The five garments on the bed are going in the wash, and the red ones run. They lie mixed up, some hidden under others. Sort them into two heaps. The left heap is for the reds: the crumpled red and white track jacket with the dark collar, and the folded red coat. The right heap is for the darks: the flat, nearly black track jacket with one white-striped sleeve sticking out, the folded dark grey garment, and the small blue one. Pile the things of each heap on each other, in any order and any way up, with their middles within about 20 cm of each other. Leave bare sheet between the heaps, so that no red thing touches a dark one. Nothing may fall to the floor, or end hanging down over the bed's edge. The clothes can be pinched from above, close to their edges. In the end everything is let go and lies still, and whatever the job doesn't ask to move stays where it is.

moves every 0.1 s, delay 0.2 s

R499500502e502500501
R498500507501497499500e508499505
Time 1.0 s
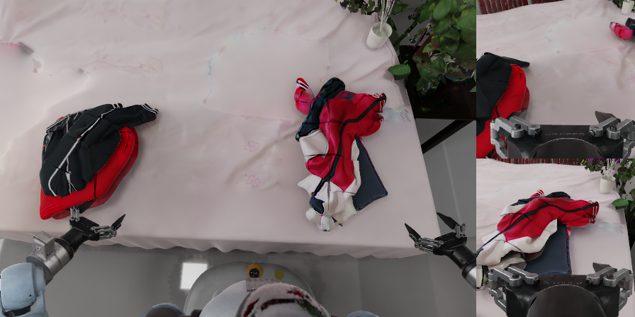C570 R633727291474557578595501531104e620700150 L408730299534560572590500457104e405693158

R494499514501493498500e516498511
R493500521501491497500e524497518
R490500527502488496500e529495524
R486501531502486495500e533493530
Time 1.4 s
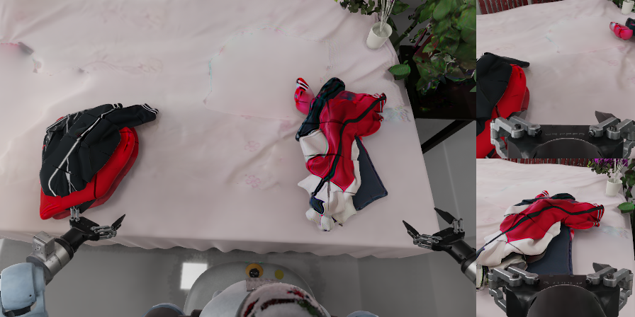C570 R631727296469557576592498539104e625699155 L408730299534560572590500457104e405693158

R483501535502484493500e536490536
R479502538502481492500e538487543
R476503540502479491500e539483550
R474504540502478490500e536480555
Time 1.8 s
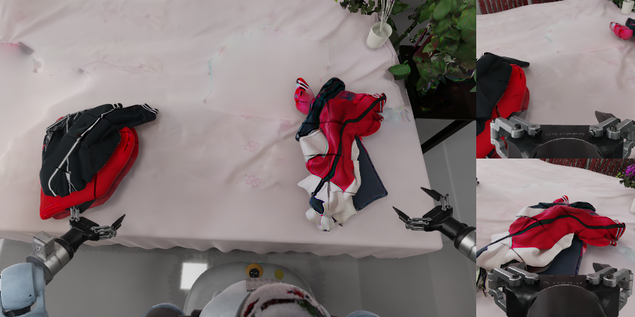C570 R623727310457558569579487560104e639695170 L408730299534560572590500457104e405693158

R471506539501477489500e533476561
R470508538500476488500e528472565
R470509536500476486500e522468568
R472510533500475484500e515465569
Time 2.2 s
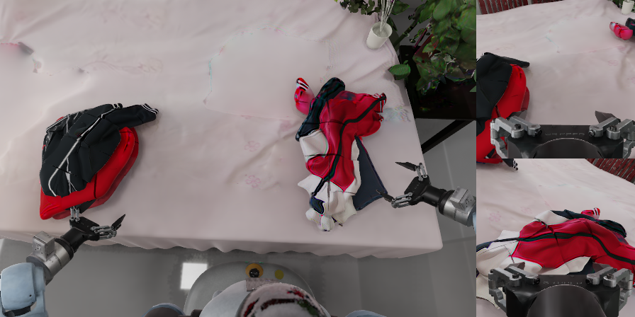C570 R609729326445564553551475582104e651685195 L408730299534560572590500457104e405693158

R472511530500475483500e507463570
R475513527499475483500e500462570
R480510525499476482500e492459567
R485507525499477481500e485459564
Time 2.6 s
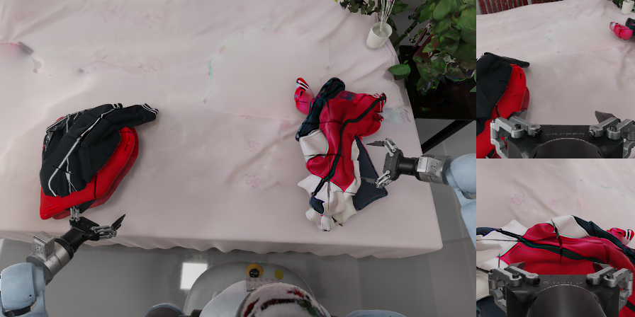C570 R596734338446577533509467594104e654670224 L408730299534560572590500457104e405693158

R488506522499477481500e479460559
R492504521499479480500e474461553
R496502519499481480500e471464548
R498498518499482482500e469467541
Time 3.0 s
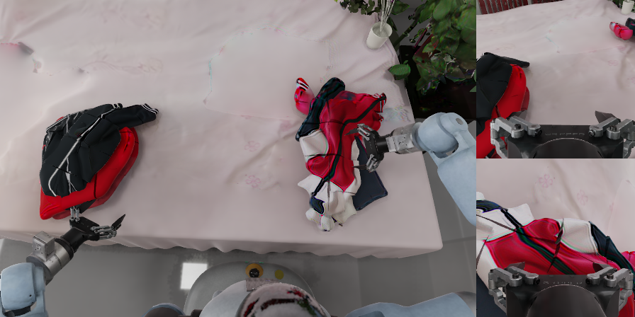C570 R589737347461591516468470590104e645654249 L408730299534560572590500457104e405693158

R501496518499484484500e469471535
R502494517500486485500e470475529
R503493514500489486500e473479522
R502493511500491489500e477483517
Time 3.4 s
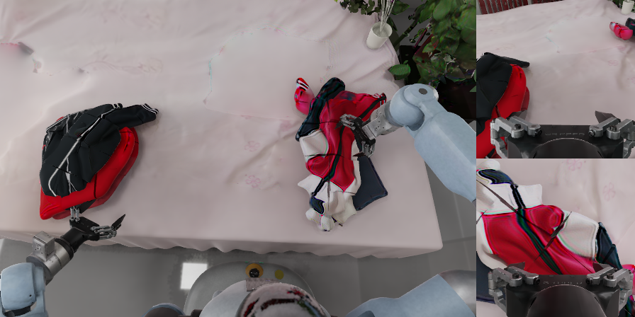C570 R588736353481598509441482578104e633642264 L408730299534560572590500457104e405693158

R502494509500493492500e483488512
R503496506500497495500e490493507
R502498503e496497502
R502499501
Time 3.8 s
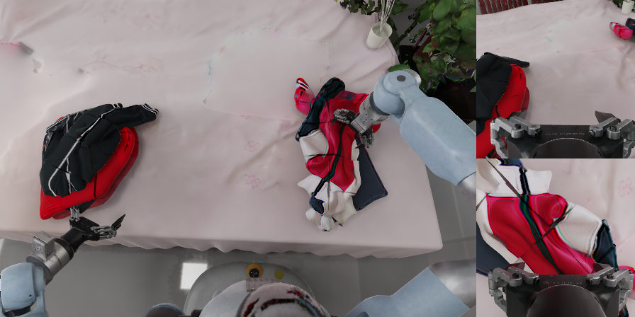C570 R588734357492599507432489572104e625636269 L408730299534560572590500457104e405693158

hold
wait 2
R501502500500500500460
R501504499500500500460
R500505499500500500460
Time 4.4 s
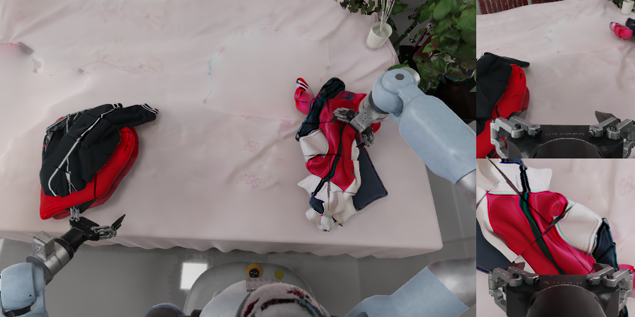C570 R588734357493599508432490572094e625636270 L408730299534560572590500457104e405693158

R500507498500500500470
R500508498500500500482
R500508498499500501491
R500507498
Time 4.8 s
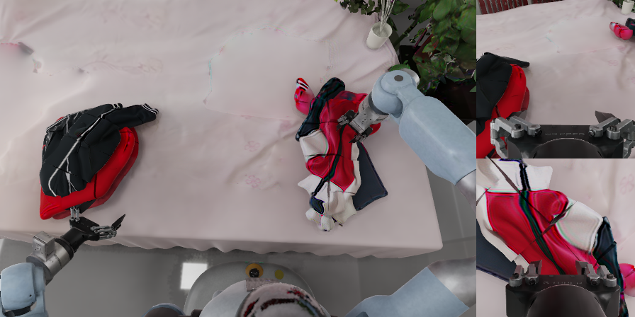C570 R589735357493599508432489572047e625636270 L408730299534560572590500457104e405693158

R500507499
R500507499
R501507498e498498501
R501507498e498498501
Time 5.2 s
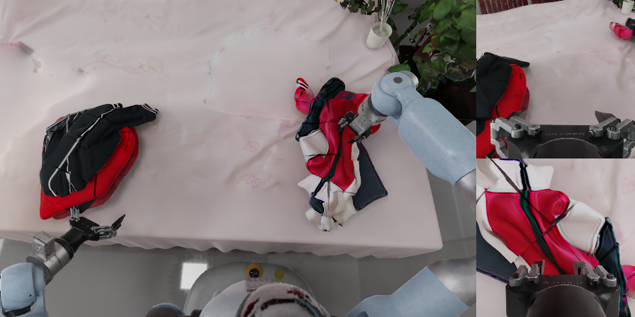C570 R589737357493599508431489572045e625637270 L408730299534560572590500457104e405693158

R499505499
R498505499500501500500
R499507499
R500507498
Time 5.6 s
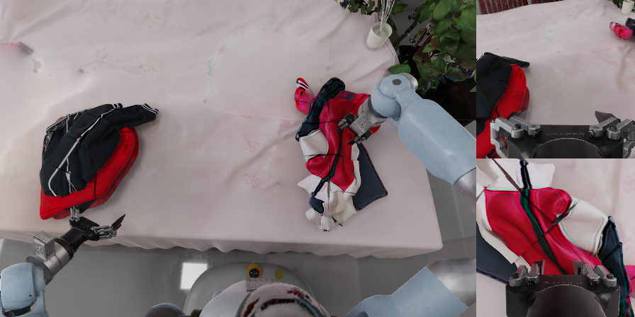C570 R589739357493599508432489573045e625637270 L408730299534560572590500457104e405693158

R500507498
R500507498
R500508498
R500508498
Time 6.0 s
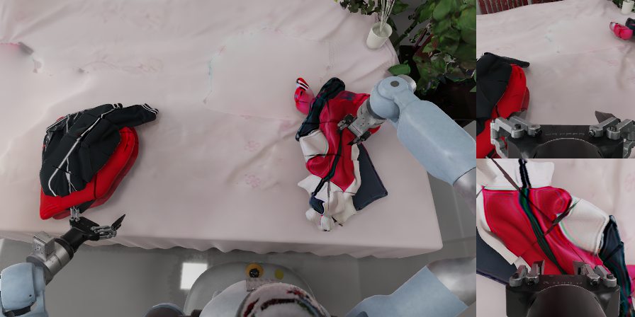C570 R589741357493599508432489573045e625637271 L408730299534560572590500457104e405693158

R500508498
R500508498
R500508498
R500507498
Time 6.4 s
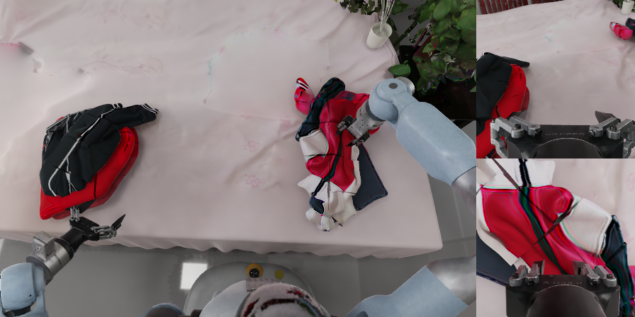C570 R590743357493599508432489573045e625638271 L408730299534560572590500457104e405693158

R500507498
R500507498
R500508498
R500508498
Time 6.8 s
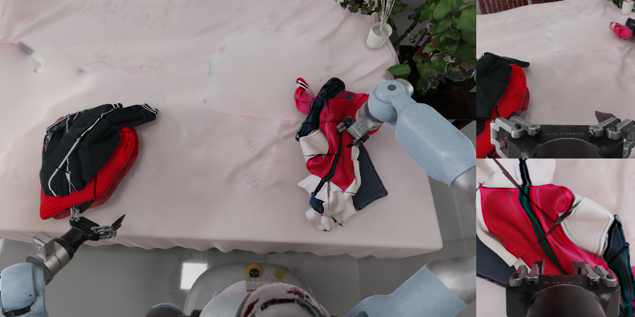C570 R590745357493599508432489573045e625638271 L408730299534560572590500457104e405693158

R499508498
R499507499
R499507499
R499507499
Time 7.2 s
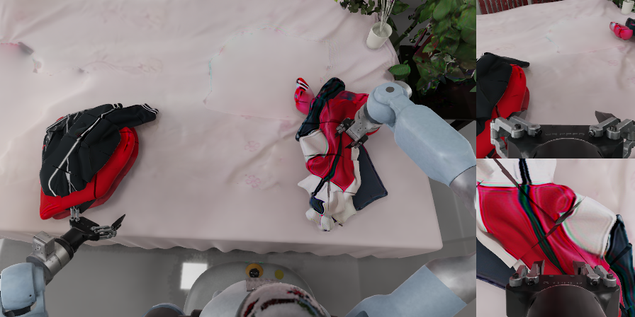C570 R590747356493599508432489573045e625639272 L408730299534560572590500457104e405693158

R499507500
R499508499
R500500500
R500500500
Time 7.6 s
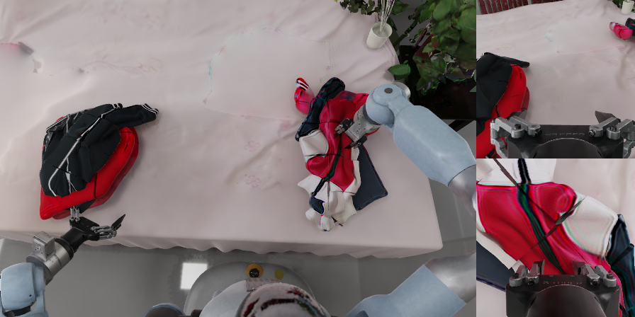C570 R590748357493599508432489573045e625639272 L408730299534560572590500457104e405693158

hold
R498501500
R498501499500500500486
R498500499500500501486
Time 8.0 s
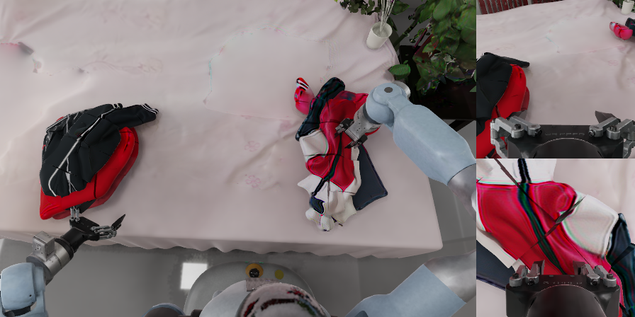C570 R590748357493599508432490573045e625640272 L408730299534560572590500457104e405693158

R499501499500500500460
R500501499500500500465
R500501499500500500478
R500500499500500500490
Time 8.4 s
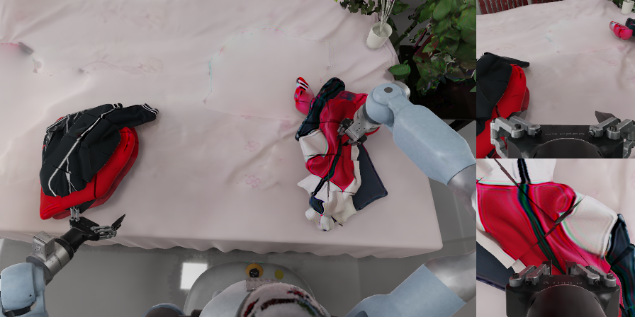C570 R590748357493599508433489573010e625640272 L408730299534560572590500457104e405693158

R500500500500500500490
R500500500500500500490
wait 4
R498491500
R497481500
R486465501504499502491
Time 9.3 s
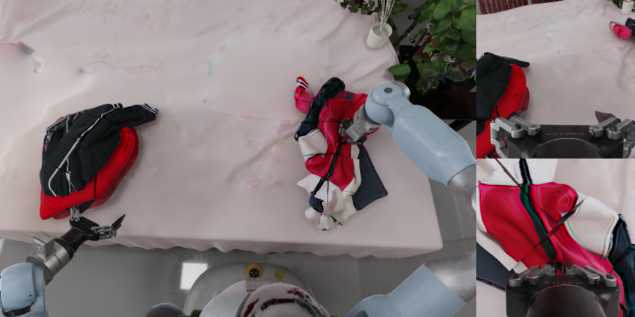C570 R590747357493599508433490573010e625638271 L408730299534560572590500457104e405693158

R475455501507496504491
R469449501508495504491
R469449501508496503491
R470449501508496504491
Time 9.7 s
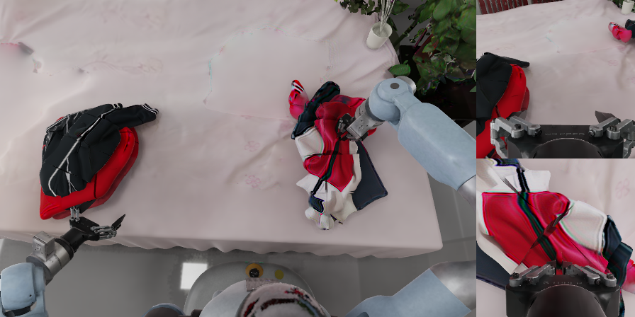C570 R582732356489598514430482570010e626634266 L408730299534560572590500457104e405693158

R471449501508495504491
R471448502508495503491
R470448501508496504491
R470447502509496504491
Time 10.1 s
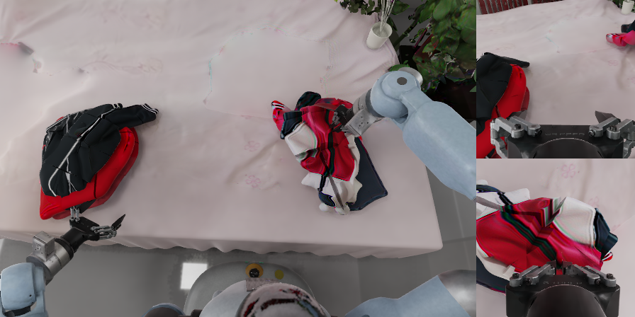C570 R571713355483596522427473563010e626628260 L408730299534560572590500457104e405693158

R471447502509496503491
R471447501509496503491
R470447502509495504491
R482466502505497503491
